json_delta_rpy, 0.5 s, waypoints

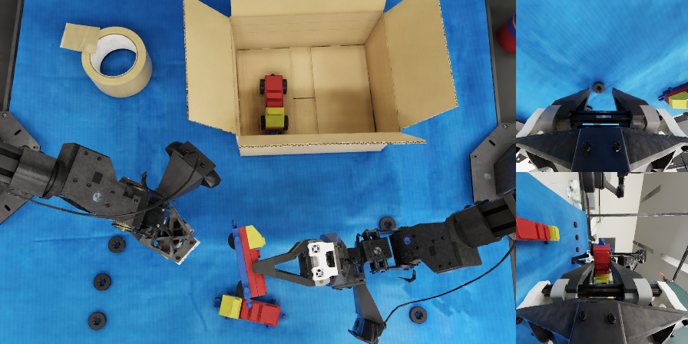R -157 -6 142, -16 99 -1, 0 1 100, 31. L -88 155 21, -1 -2 -100, -65 -76 2, 43. Camera -162 14 789, 21 -2 -98, 2 -100 2

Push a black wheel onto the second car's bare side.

{"right": {"position": {"x": -1.6, "y": -0.9, "z": -2.3}, "rotation": {"roll": -0.1, "pitch": 0.0, "yaw": 0.3}, "grip": 0.30}, "left": {"position": {"x": 3.0, "y": 5.2, "z": -4.6}, "rotation": {"roll": 0.9, "pitch": -0.6, "yaw": -0.6}, "grip": 0.79}}
